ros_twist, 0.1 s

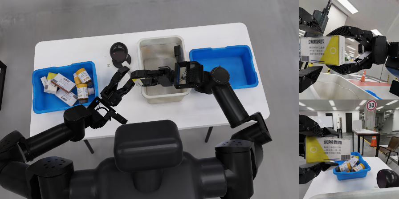R 432 17 290, 17 93 -32, -5 -32 -95, 58. L 469 31 282, 70 -70 17, -7 -30 -95, 75. Camera -43 -14 1296, 35 -2 -94, -10 -100 -2

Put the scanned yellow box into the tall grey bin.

right_twist: {linear: {x: 0.002, y: -0.003, z: 0.000}, angular: {x: 0.00, y: 0.00, z: 0.00}}
right_gripper: {position: 0.017}
left_twist: {linear: {x: 0.000, y: 0.000, z: 0.000}, angular: {x: 0.00, y: 0.00, z: 0.00}}
left_gripper: {position: 0.074}
